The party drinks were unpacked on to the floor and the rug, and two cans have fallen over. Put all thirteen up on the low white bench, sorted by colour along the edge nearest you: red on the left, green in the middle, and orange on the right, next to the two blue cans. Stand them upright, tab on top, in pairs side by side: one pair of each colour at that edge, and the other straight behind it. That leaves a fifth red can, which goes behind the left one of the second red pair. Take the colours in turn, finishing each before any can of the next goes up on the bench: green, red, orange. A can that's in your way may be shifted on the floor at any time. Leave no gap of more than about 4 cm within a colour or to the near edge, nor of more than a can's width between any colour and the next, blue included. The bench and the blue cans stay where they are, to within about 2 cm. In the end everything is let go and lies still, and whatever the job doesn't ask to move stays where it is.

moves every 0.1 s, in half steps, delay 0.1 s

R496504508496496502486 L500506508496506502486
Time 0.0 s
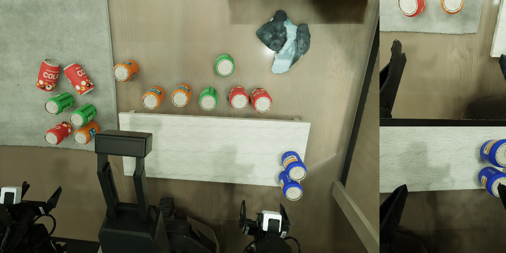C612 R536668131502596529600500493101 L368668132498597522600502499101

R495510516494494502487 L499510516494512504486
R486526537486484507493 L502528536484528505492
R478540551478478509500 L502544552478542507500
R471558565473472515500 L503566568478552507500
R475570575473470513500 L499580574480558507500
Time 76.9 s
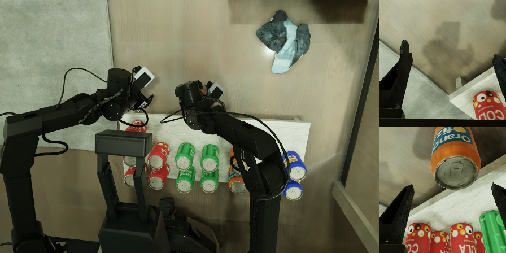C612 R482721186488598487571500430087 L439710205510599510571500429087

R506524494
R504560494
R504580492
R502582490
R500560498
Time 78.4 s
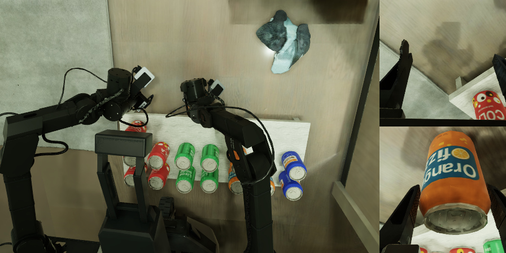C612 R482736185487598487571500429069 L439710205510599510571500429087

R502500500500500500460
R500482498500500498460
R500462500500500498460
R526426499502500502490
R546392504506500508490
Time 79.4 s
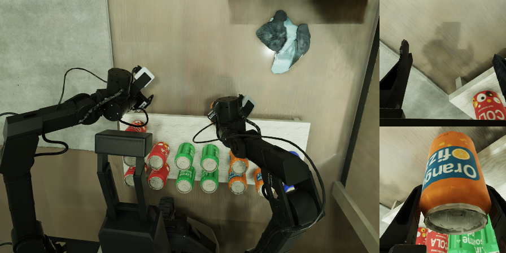C612 R506713178483598494571507430066 L439710205510599510571500429087

R622476412500500494490
R618486407498502490490
R612490401496502490490
R599496389494502490490
R591500380492504490490
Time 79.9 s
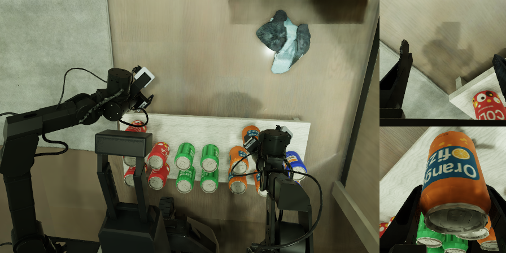C612 R533710157486599492571505430066 L439710205510599510571500429087

R559512387490502496490
R537524400488502499490
R511530441492502504490
R503534476
R498522498
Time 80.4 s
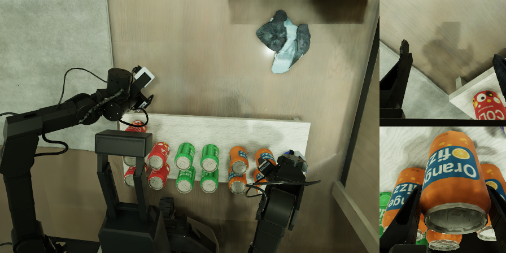C612 R545715136487598487571499429066 L439710205510599510571500429087

R496508500
hold
hold
hold
R498500502500500500523
R498500500500500500523
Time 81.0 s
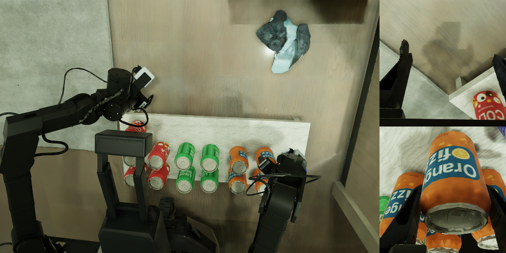C612 R545716136488598487571500429067 L439710205510599510571500429087

R498484502500500500519
R502468504
R506442508
R510426510
R515430529506500492500
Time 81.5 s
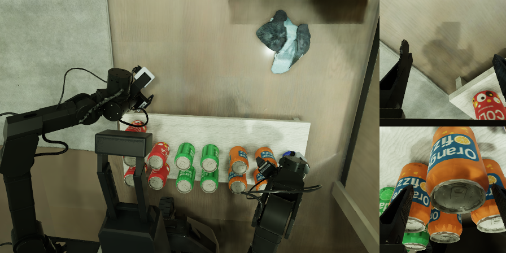C612 R544711137486598486571500429088 L439710205510599510571500429087

R518444547509500488500
R522482583515498487500
R525514609517496485500
R521540619517496487500
R515552613516498489500
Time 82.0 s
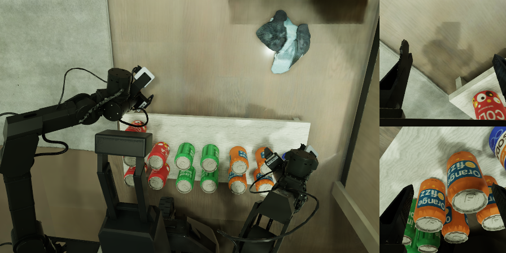C612 R549703153497600495570499429088 L439710205510599510571500429087

R508544578510500494500
R504532552508498496500
R503516524
R500506508
hold
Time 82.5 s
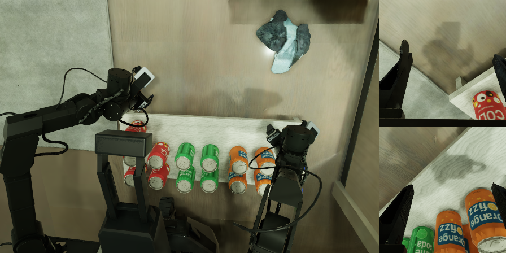C612 R551710167502600502571500429088 L439710205510599510571500429087

hold
hold
hold
hold
hold
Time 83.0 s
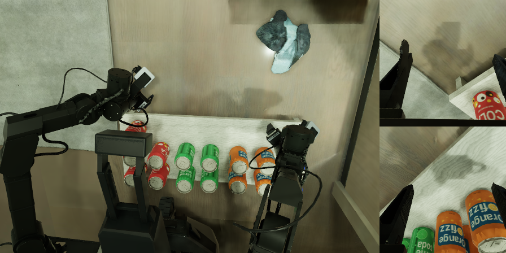C612 R551710167502600502571500429088 L439710205510599510571500429087

hold
hold
hold
hold
hold
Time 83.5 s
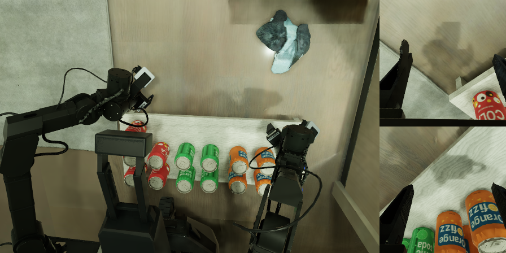C612 R551710168502600502571500429088 L439710205510599510571500429087

hold
hold
hold
hold
hold
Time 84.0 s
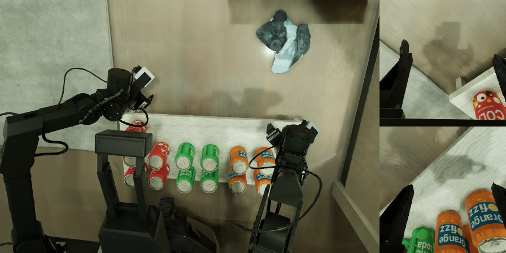C612 R551710168502600502571500429088 L439710205510599510571500429087

done
